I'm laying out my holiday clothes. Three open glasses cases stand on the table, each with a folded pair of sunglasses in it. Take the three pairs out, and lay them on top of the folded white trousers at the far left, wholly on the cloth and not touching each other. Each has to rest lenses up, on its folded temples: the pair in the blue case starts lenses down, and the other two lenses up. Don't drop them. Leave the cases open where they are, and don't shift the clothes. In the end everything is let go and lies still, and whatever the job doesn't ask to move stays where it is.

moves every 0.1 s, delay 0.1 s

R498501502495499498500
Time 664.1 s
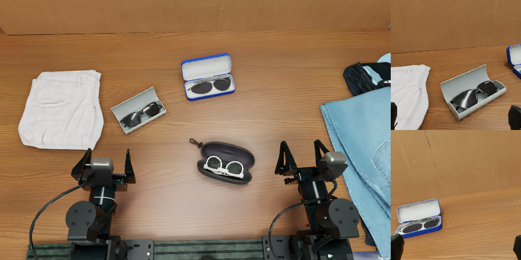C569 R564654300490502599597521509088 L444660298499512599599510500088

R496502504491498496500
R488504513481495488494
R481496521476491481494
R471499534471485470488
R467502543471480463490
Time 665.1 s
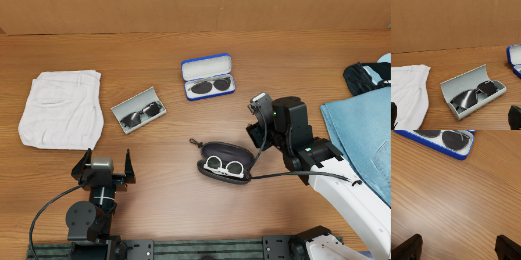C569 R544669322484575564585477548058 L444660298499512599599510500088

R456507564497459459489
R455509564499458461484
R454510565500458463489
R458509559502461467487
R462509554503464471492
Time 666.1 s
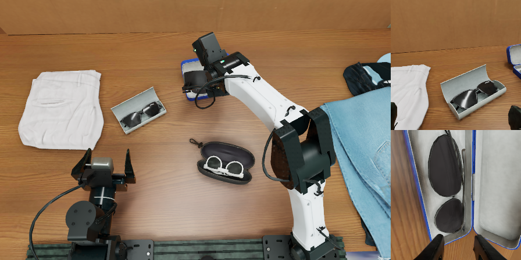C569 R515681361502589546487454588023 L444660298499512599599510500088

R496498505502498498500
R496499505
R496499505
R496499504
R497500502
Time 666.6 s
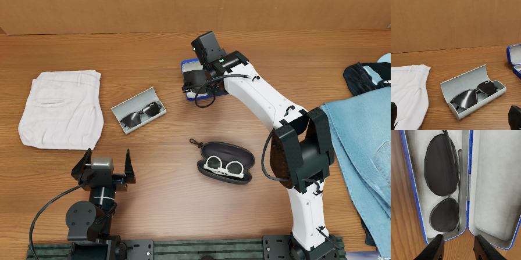C569 R514681362503588548484453587023 L444660298499512599599510500088

hold
hold
hold
hold
R502505503499501500500
R504509505499502500500
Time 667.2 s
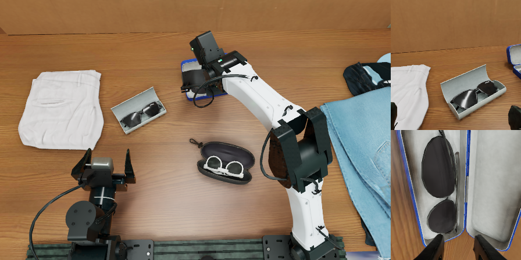C569 R514680362503588548483453587023 L444660298499512599599510500088

R506517510498503499500
R508523513498504499500
R507525514498504499500
R508525514498504499500
R507519514499504500500
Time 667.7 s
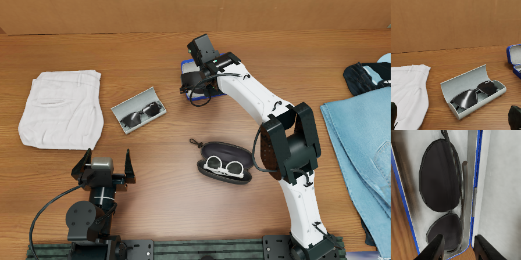C569 R513689365505589545483456588023 L444660298499512599599510500088

R506515512499503501500
R506511510500503501500
R506510508500503501500
R505506507500503501500
R505502506501503501500
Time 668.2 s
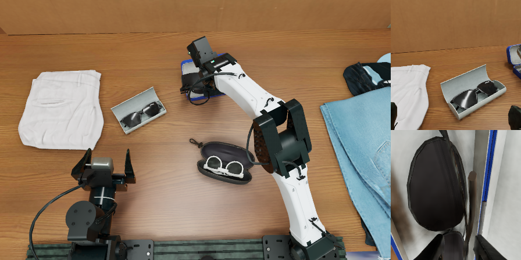C569 R513695368507590544483458589023 L444660298499512599599510500088

R506499505501503501500
R506499504501503501500
R506499504501503501494
R506499504501503501494
R505499504500502501489
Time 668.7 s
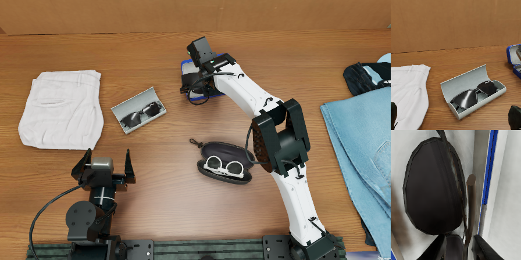C569 R513696369507590544484458589019 L444660298499512599599510500088

R504499503500502501491
R501500501500501501493
R500501499500500501495
R499502498499500500495
R499502498
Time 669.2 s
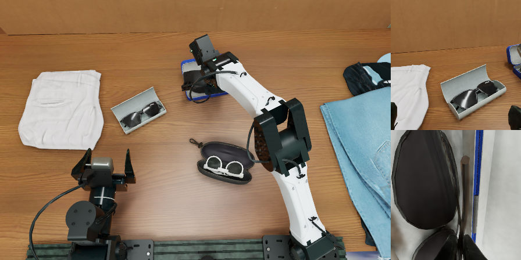C569 R515695370507589545486457589004 L444660298499512599599510500088

R500502498
R500502498
R500502498499499500504
R500501498
R500501498
R499501498
R500501498
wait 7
R500494500501500501500 L500499501497501501500
R500488501502500501500 L500499502494501502500
R499474503505500503500 L501496504490503503500
R498461505507501505500 L502485507489504505500
